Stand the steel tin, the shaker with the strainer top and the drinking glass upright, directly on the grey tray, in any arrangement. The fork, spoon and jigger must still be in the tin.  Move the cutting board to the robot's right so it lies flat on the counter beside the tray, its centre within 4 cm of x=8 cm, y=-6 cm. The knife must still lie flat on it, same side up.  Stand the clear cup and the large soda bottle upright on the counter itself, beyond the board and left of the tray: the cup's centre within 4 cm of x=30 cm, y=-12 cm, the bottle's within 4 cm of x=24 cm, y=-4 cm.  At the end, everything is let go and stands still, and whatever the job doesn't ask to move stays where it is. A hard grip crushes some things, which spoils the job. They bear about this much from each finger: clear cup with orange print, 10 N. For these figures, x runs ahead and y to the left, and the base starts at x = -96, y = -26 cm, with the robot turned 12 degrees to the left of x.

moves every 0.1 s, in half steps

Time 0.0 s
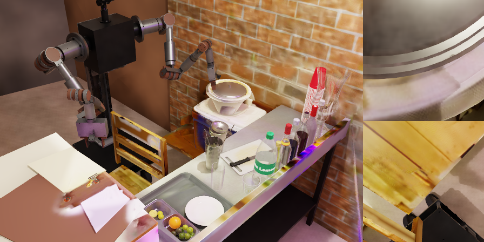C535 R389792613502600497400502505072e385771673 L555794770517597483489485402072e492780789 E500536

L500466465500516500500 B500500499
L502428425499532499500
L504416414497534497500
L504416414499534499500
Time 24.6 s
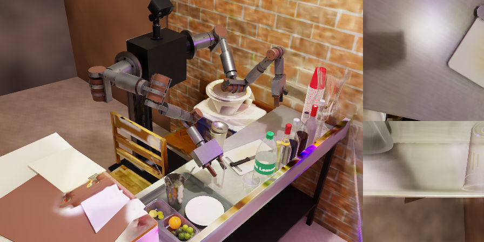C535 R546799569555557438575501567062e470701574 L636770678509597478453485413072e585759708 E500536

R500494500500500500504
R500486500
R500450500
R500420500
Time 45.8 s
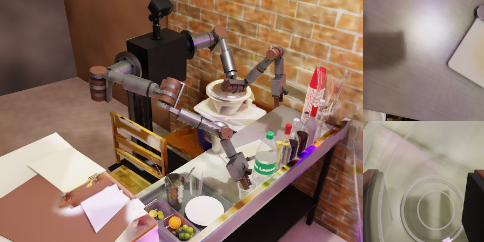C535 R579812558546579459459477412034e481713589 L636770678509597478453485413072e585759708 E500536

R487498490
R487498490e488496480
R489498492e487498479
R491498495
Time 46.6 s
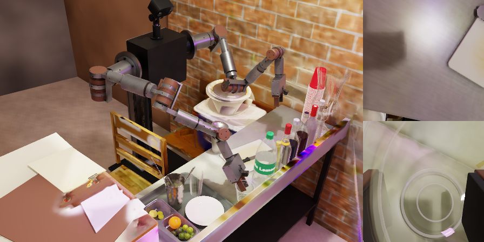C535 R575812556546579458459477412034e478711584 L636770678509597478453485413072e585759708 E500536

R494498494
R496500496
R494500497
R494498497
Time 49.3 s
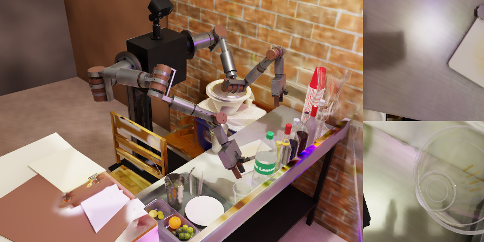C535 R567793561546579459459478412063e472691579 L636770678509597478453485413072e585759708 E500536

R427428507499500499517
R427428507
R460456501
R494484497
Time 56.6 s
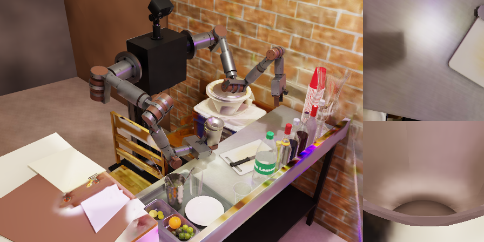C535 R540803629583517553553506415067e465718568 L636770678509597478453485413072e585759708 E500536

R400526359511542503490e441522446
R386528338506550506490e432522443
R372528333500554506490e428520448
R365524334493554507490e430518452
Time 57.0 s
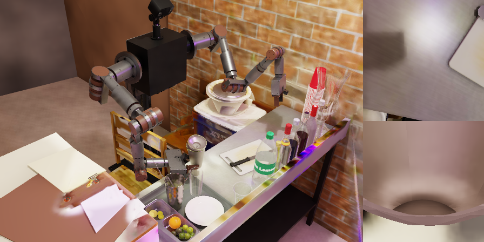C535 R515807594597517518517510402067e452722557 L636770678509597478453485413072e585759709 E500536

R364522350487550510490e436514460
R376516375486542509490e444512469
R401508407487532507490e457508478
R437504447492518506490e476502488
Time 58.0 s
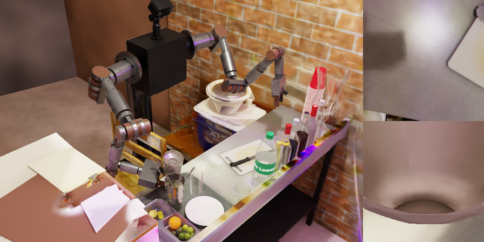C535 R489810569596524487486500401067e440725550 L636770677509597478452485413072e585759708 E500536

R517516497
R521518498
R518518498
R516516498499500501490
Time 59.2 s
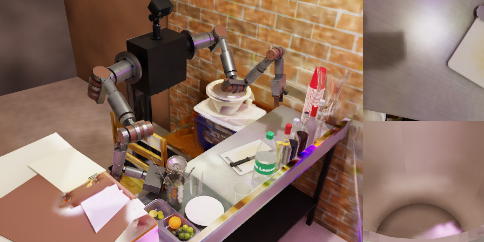C535 R494817568596523486486499401074e441730552 L636770677509597478452485413072e585759708 E500536

hold
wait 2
R472480503
R442462508
R435460507
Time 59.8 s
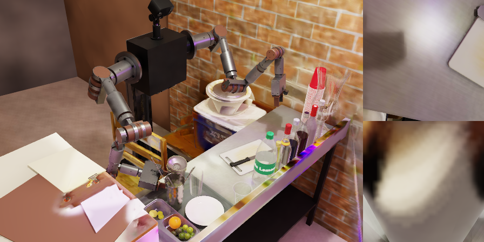C535 R487812569596523487487499401073e439728551 L636770678509597478453485413072e585759708 E500536

R437460508
R435460507
R436460506
R462476502
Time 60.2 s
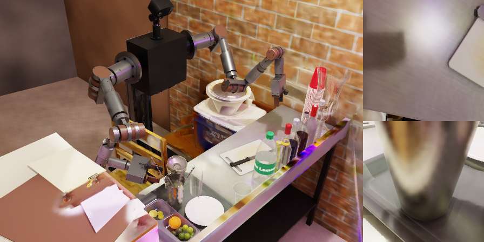C535 R474804571596524487487499401073e433725547 L636770678509597478453485413072e585759708 E500536

R492496500
hold
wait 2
L501500496500504497500e501502501
L510498484500516492500e509502505
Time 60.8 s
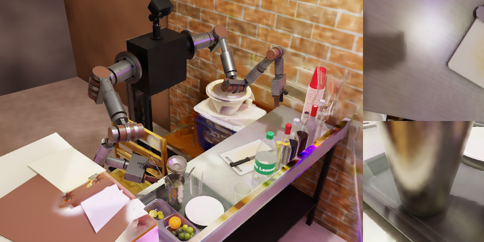C535 R473803571596524487486499401073e432724547 L637769677510597477450485415072e586759709 E500536

L518496470503532486500e520502511
L520494456505548480500e530504515
L519498446507560476500e536506520
L514508439509570473500e540506525
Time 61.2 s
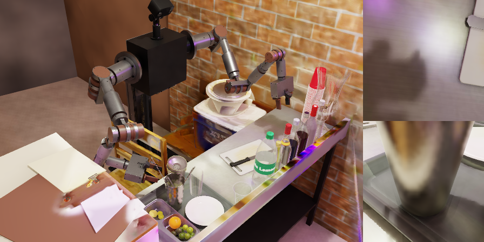C535 R473803571596524487486499401073e432724547 L641768666516595475418499442072e593760712 E500536

L507520435514578474500e544506529
L497532434516584477500e549504530
L487550444521584478500e550504534
L478568454522586483500e550504537
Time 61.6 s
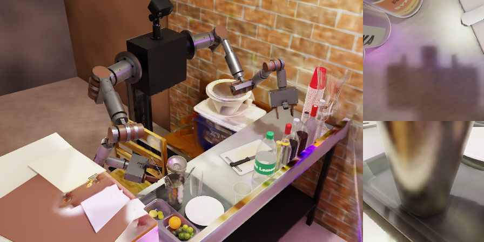C535 R473803571596524487486499401073e432724547 L639777652517596476402518505072e603761719 E500536

L472584468524584487500e549502539
L469596487525578494500e545500537
L469604506527572498500e540498536
L471602519526564502500e538498533
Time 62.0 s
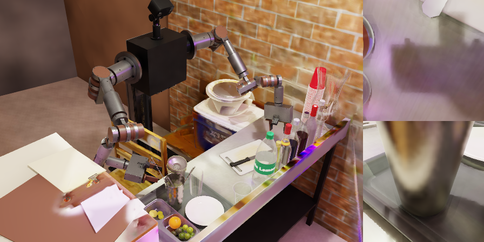C535 R473803571596524487486499401073e432724547 L632798649508599486424515563072e612761726 E500536

L474598530523554505500e532498530
L478588534519546507500e526498528
L484572537516534507500e522498524
L488552530511524505500e515498517
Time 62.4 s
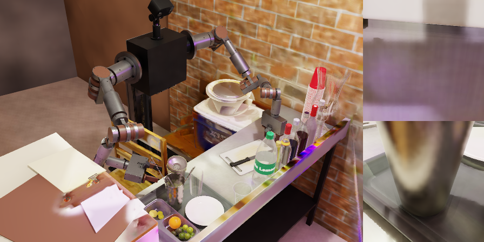C535 R473803571596524487486499401073e432724547 L627815656501600497447503585072e617761731 E500536

L495530517507514504500e509498508
L499510507e503498503
hold
hold
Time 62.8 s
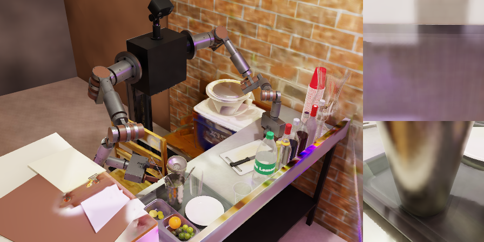C535 R473803571596524487486499401073e432724547 L627818658499600500450500587072e618760732 E500536

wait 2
L500502500
L500504500
L500504500
L500504500
L500504500
L500506500
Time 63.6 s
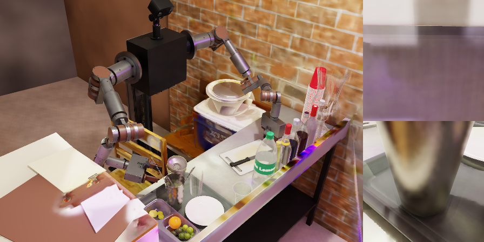C535 R473803571596524487486499401073e432724547 L627819658499600500450500587072e618761733 E500536

L500506500
L500504500
L500504500
L500504500
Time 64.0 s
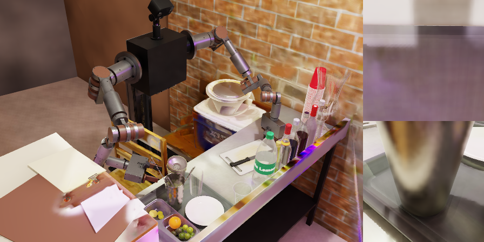C535 R473803571596524487486499401073e432724547 L627820658499600500450500587072e618761733 E500536

L500504500
L500504500
L500506500
L500506500
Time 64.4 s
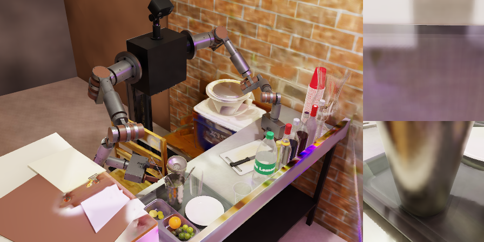C535 R473803571596524487486499401073e432724547 L627821658499600500450500587072e618761733 E500536

L500504500
L500504500
L500504500499500499500
L500506500
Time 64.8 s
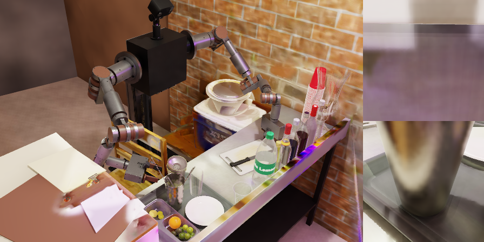C535 R473803571596524487486499401073e432724547 L627823658500600499450500587072e618762733 E500536

L500506500
L500504500
L500504500
hold
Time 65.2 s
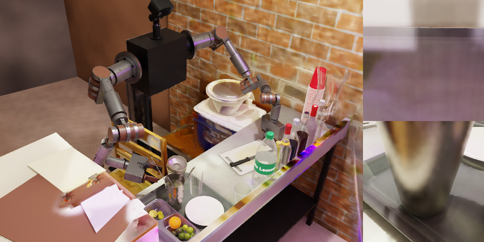C535 R473803571596524487486499401073e432724547 L627823658500600499450501587072e618762733 E500536

L500504500
L500506500
hold
L500502500
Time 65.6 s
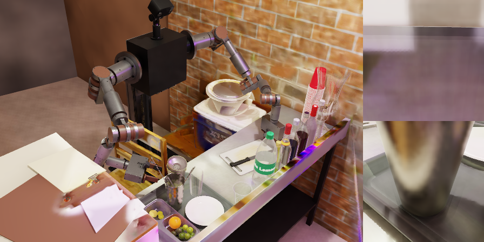C535 R473803571596524487486499401073e432724547 L628824658500600499450501587072e618762733 E500536

L500504500
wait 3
L500498500
L499496501
hold
L489498495
L479496488
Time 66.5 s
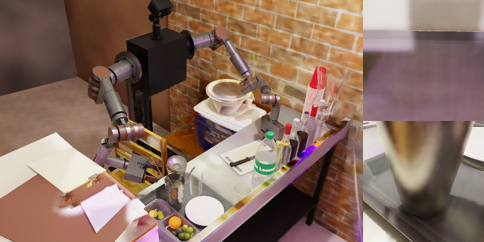C535 R473803571596524487486499401073e432724547 L626824657500600499450501587072e617763733 E500536

L480496489
L479498491500498500500
L474500492
L473500491500498500500
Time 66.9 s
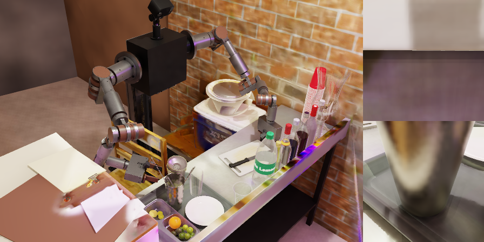C535 R473803571596524487486499401073e432724547 L622824656501600500449501586072e615763731 E500536

L474500489500496500500
L473500491
L472500492
L477500492500498500500
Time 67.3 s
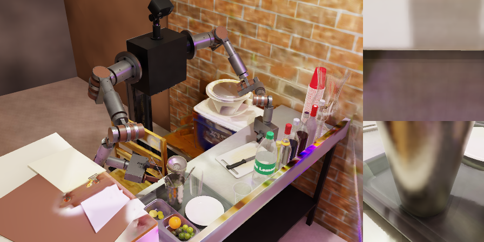C535 R473803571596524487486499401073e432724547 L617823654501600500447501585072e612764729 E500536

L477500492
L474500492499498501500
L473500491
L474500489500498500500
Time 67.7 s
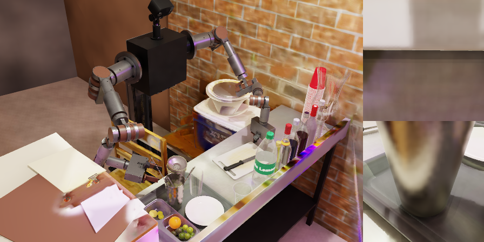C535 R473803571596524487486499401073e432724547 L611823652500600499445501584072e610765728 E500536

L474500489500496500500
L471500489
L477500492
L479500493500498500500
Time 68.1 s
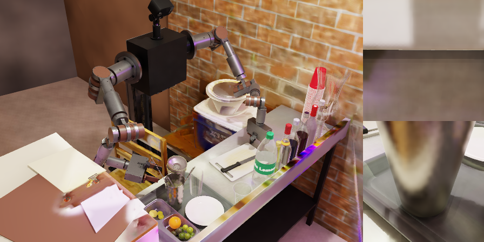C535 R473803571596524487487499401073e433724547 L606823650500600499444501583072e607766726 E500536

L476500491
L473500488500498500500
L473500488
L474500489500498500500
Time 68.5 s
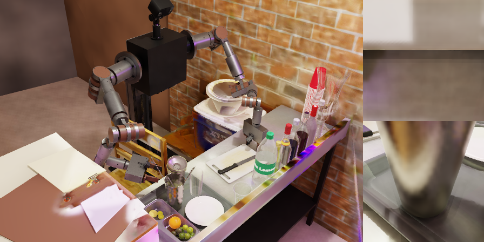C535 R473803571596524487487499401073e433724547 L601823648501600499442501581072e604766723 E500536

L473500491
L474500489500496500500
L473500488
L473498488
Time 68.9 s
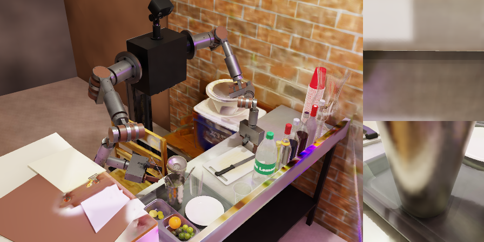C535 R473803571596524487487499401073e433724547 L595824646500600500440501580072e600767721 E500536

L474500489500498500500
L473500488
L473500488500498500500
L479500491
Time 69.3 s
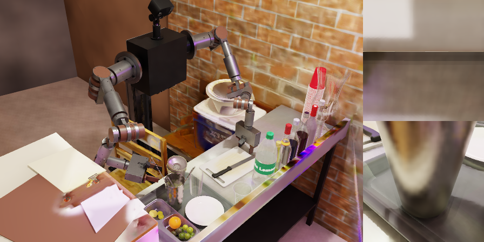C535 R473803571596524487487499401073e433724547 L590824644501600500439500579072e597767719 E500536

L479500491500498500500
L476498488
L474498486500498500500
L473500488499496501500
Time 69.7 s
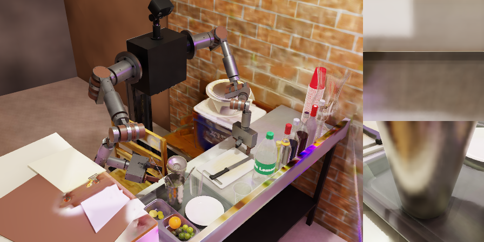C535 R474803571596524487487499401073e433724547 L585824642500600500437500578072e594766716 E500536

L473500488
L477500489e496488487
L480500489500498500500e501484487
L496456499
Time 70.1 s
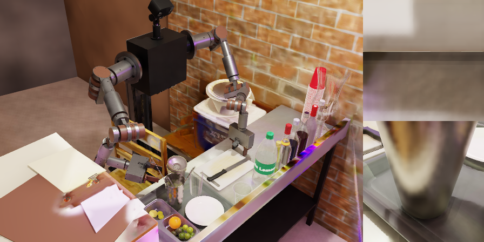C535 R474803571596524487487499401073e433724547 L580823640500600500436500577072e593764714 E500536

L507414507
L507444501
L503486497
hold
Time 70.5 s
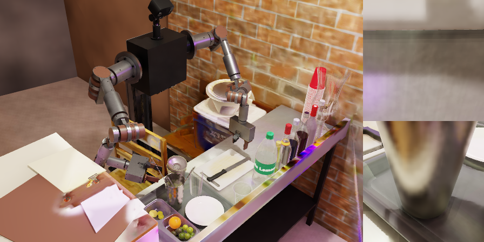C535 R474803571596524487487499401073e433724547 L580813639500600499436501577072e595761713 E500536

hold
L503494489497496500500e501496499
L511478460484484502500e510490498
L521456426468470505500e523484502
L534428396456460511500e533476504
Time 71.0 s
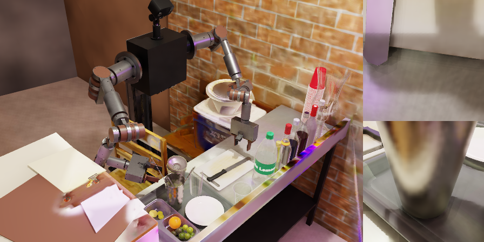C535 R474803571596524487487499401073e433724547 L583807628498598482424510564072e598759713 E500536

L543398380448454516500e537470505
L549368375440452522500e541468509
L553346382438452527500e543466511
L553332399441458529500e541464509
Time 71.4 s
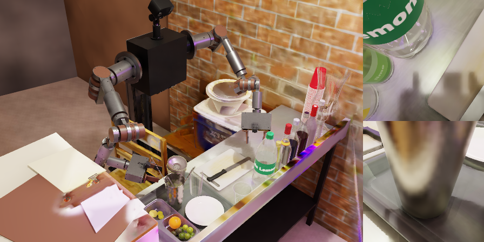C535 R474803571596524487487499401073e433724547 L593777601496579439404514525072e606752714 E500536

L548330419444466529500e536466509
L539344440452474526500e530470509
L529378461465484522500e523476505
L518426481479492513500e513486504
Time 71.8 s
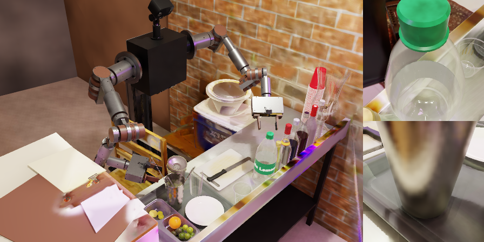C535 R474803571596524487487499401073e433724547 L601748589496555417400500505072e612746716 E500536

L507472496493496504500e506494503
L501496499
hold
hold
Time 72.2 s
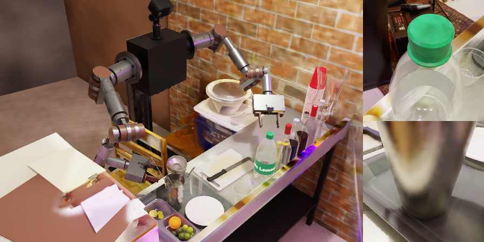C535 R474803571596524487487499401073e433724547 L601745588496553416400499504072e612746716 E500536

hold
hold
L498502490499500499488
L495506479499500499488
L495508476
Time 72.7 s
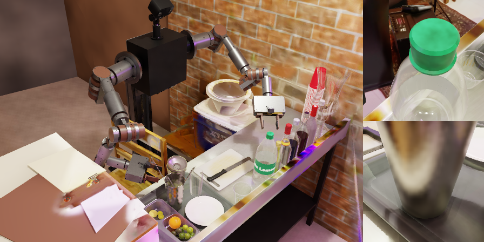C535 R474803571596524487487499401073e433724547 L602746586497553415400499503061e611745715 E500536

L492508473
L495504482
L498506484
L500512480
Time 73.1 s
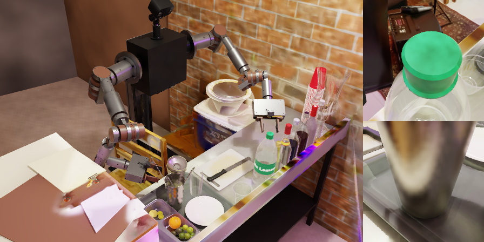C535 R474803571596524487487499401073e433724547 L601748581497553415400499503061e609744712 E500536

L498512482
L498510484
L500508486
L500508486e483502489
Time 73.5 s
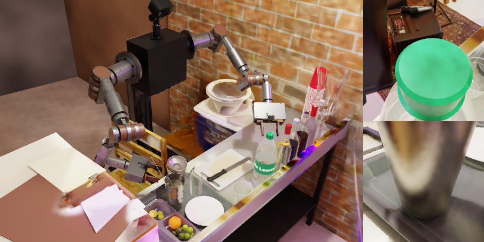C535 R474803571596524487487499401073e433724547 L601750578497553415400499503061e607743710 E500536

L498508487e483504489
L497506489
L498506490
L500506492
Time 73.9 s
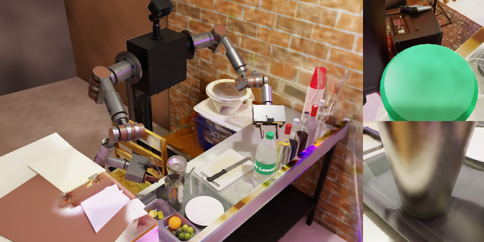C535 R474803571596524487487499401073e433724547 L600752575497553415400499503061e604743709 E500536

L500504492
L501502496500500500460
L500500500500500500460
L500500500500500500461
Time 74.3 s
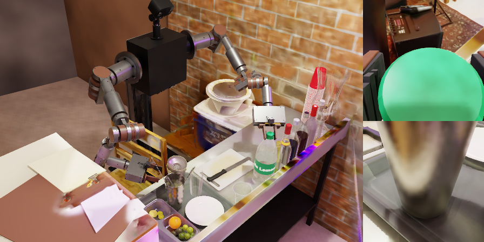C535 R474803571596524487487499401073e433724547 L600753574497553415400500503038e604743708 E500536

L500500500500500500463
L500500500500500500463
L501500501500500500463
L500492500
L500486500
